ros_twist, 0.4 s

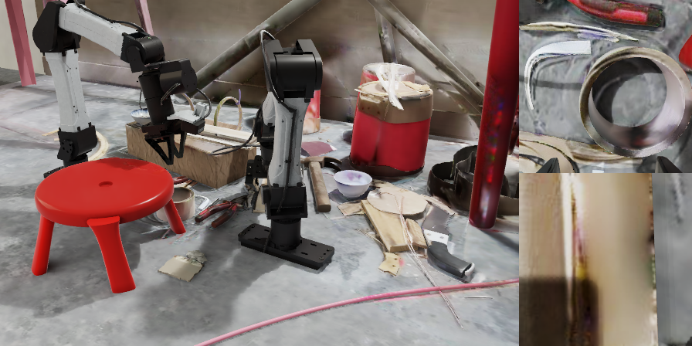R 236 -153 15, 48 20 -86, 40 -91 1, 95. L 31 4 137, 5 -24 -97, -98 -18 0, 44. Camera -866 -771 603, 78 48 -40, 52 -85 0

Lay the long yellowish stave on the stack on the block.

right_twist: {linear: {x: -0.004, y: 0.001, z: -0.001}, angular: {x: 0.01, y: 0.01, z: 0.01}}
right_gripper: {position: 0.055}
left_twist: {linear: {x: 0.000, y: 0.000, z: 0.000}, angular: {x: 0.00, y: 0.00, z: 0.00}}
left_gripper: {position: 0.044}
